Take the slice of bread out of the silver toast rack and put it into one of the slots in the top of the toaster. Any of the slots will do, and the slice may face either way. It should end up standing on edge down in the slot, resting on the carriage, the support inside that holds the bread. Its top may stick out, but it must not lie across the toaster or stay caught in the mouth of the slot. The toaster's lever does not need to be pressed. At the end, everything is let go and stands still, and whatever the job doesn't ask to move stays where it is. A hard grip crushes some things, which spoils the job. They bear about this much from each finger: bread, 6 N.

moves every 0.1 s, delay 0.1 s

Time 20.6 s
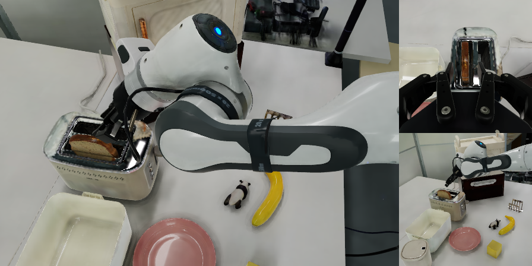C555 R445638346435575511518501598046e595586292

R511501500501500496500
R510500500500500497500
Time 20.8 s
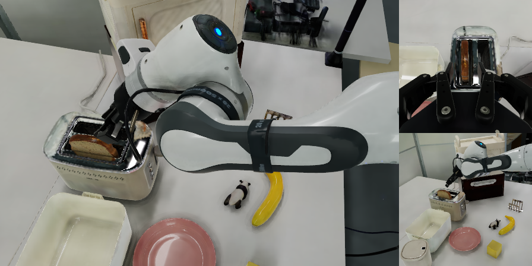C555 R446639346436576511518500598046e596585292

R507499499
R504499499
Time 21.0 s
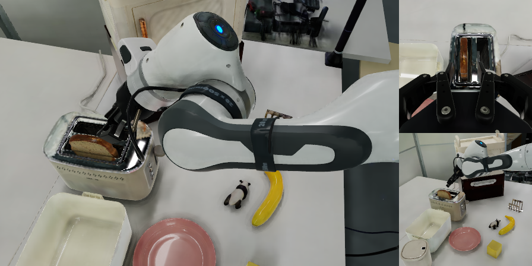C555 R448638347437577511517500598046e597585292

hold
hold
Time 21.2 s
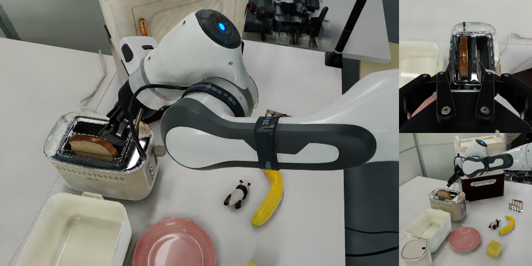C555 R449638346437577511517500598046e597584292

R498501499
R498501500
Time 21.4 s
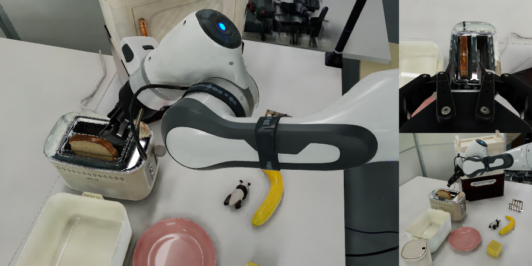C555 R449638346437577511518500598046e597584292

R498500500
R498500501
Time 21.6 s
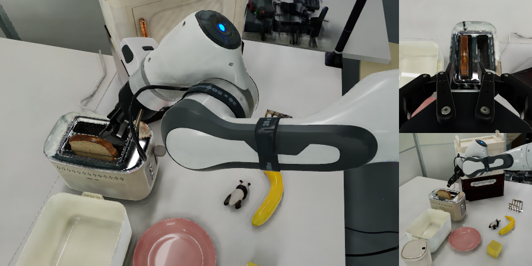C555 R449638346437577511518501598046e597584292

R498500501
R498500501
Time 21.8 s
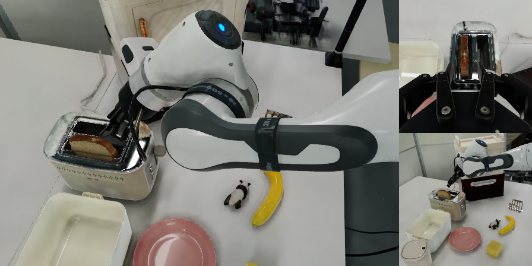C555 R449638346437577511518501598046e597584292

R498500501
R498500501
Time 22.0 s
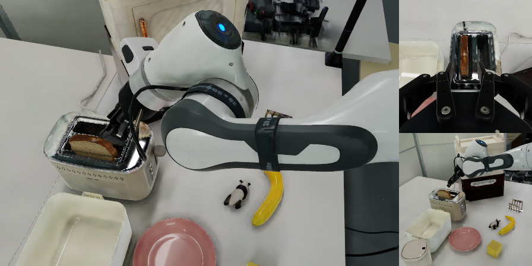C555 R449638346437577511518501598046e597584292

R498500501
R498500501
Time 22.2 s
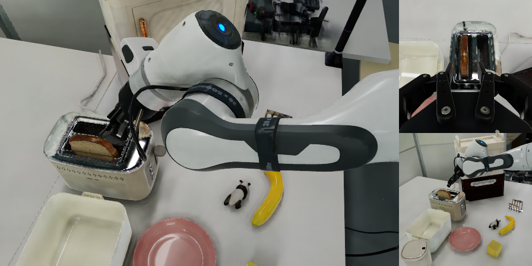C555 R449638346437577511518501598046e597584292

R498500501
R498500501
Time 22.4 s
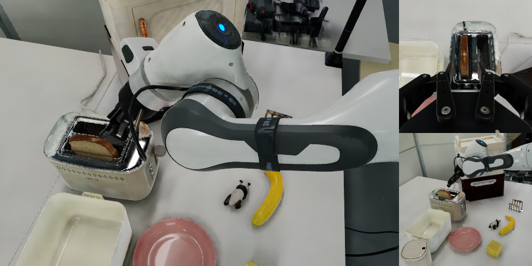C555 R449638346437577511518501598046e597584292

R498500501
R498500501
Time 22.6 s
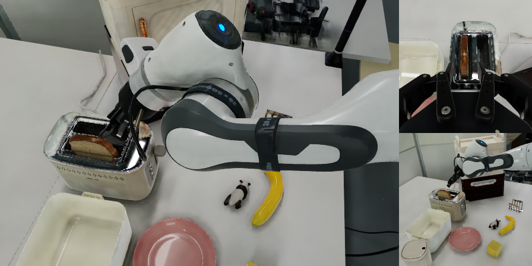C555 R449638346437577511518501598046e597584292

R498500501
R498500501
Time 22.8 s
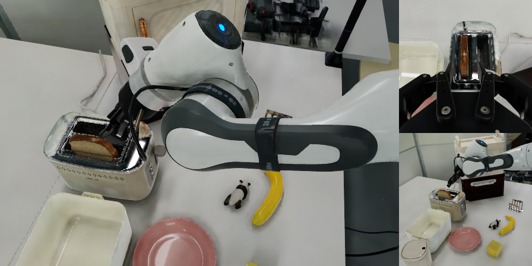C555 R449638346437577511518501598046e597584292

R498500501
R498499501
done
